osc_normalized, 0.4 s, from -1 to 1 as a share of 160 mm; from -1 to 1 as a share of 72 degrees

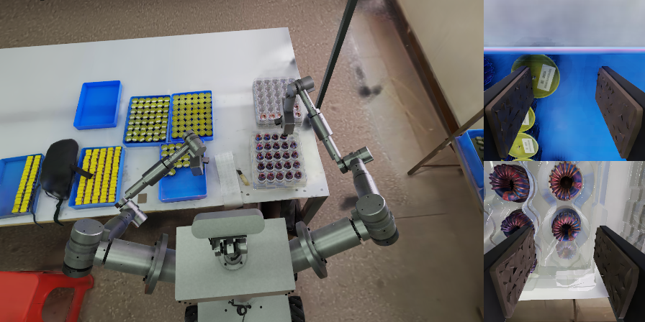R 599 -282 107, 0 -1 -100, 100 -5 0, 41. L 461 145 46, 1 -1 -100, -100 -2 -1, 44. Camera -180 -25 1315, 46 -2 -89, -9 -100 -2

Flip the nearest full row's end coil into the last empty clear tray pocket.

[0.008, 0.006, 0.038, 0.000, 0.000, 0.000, -0.08, 0.096, -0.014, -0.011, 0.000, 0.000, 0.000, -0.12]
